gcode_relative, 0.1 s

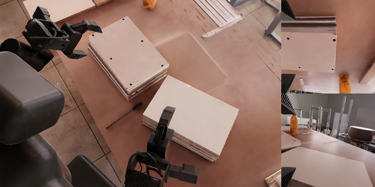R 386 -147 178, 89 32 -31, -23 -27 -94, 103. L 423 258 160, 66 -12 -74, 73 -14 67, 103. Camera 93 -277 978, 32 29 -90, 68 -74 0

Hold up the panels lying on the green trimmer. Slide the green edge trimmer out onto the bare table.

T1 G91 G1 X-3.7 Y-17.2 Z-0.5 A-1.4 B-0.7 C-0.9 S103.0
